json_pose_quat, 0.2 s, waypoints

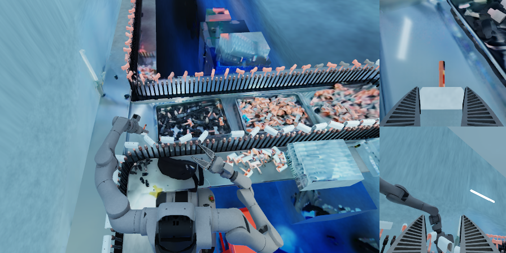R 382 -97 325, 40 82 40, 85 -50 17, 70. L 721 310 18, 41 -14 -90, -29 -96 1, 88. Camera -120 -38 1347, 55 -2 -83, -1 -100 1
{"right": {"position": [0.382, -0.097, 0.325], "rotation": [0.372, -0.436, -0.334, -0.748], "gripper": 0.070}, "left": {"position": [0.721, 0.310, 0.018], "rotation": [0.038, 0.964, -0.144, 0.219], "gripper": 0.088}}

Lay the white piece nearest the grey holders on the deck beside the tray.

{"right": {"rotation": [0.373, -0.437, -0.334, -0.748], "gripper": 0.072}, "left": {"position": [0.723, 0.312, 0.018], "rotation": [0.035, 0.964, -0.147, 0.220], "gripper": 0.083}}
